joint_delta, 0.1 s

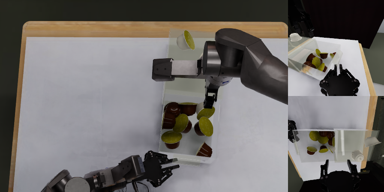R joints 89 33 -117 -88 38 50 39, 441 -154 164, 8 -1 -100, 99 -10 8, 67. L joints 3 26 49 -79 -7 -18 -26, 266 -73 74, 26 -93 -26, -96 -27 0, 9. Camera 98 4 1235, 29 0 -96, 0 -100 0

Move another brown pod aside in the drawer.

R439502565429754678206501 L500500500500500500500491
